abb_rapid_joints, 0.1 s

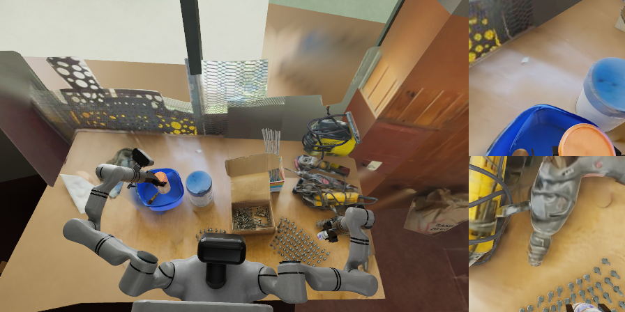R joints 6 67 -69 -88 -109 -107 245, 244 -468 171, 10 7 -99, -94 -31 -11, 34. L joints -33 -58 96 75 87 78 -152, 440 310 244, 38 -33 -87, -65 -76 0, 60. Camera -140 -41 1419, 53 0 -85, 5 -100 2
T_ROB_R: MoveAbsJ [5.5,66.5,-68.9,-87.5,-109.4,-107.5,245.3], vmax, fine, tool0;
T_ROB_R: g_MoveTo 33.8;
T_ROB_L: MoveAbsJ [-33.3,-58.1,96.3,75.3,86.7,78.0,-151.7], vmax, fine, tool0;
T_ROB_L: g_MoveTo 60.0;

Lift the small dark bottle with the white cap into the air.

T_ROB_R: MoveAbsJ [10.6,68.7,-67.7,-87.1,-102.5,-111.9,251.4], vmax, fine, tool0;
T_ROB_R: g_MoveTo 0.0;
T_ROB_L: MoveAbsJ [-35.6,-66.5,99.4,67.8,93.7,72.6,-149.5], vmax, fine, tool0;
T_ROB_L: g_MoveTo 19.1;
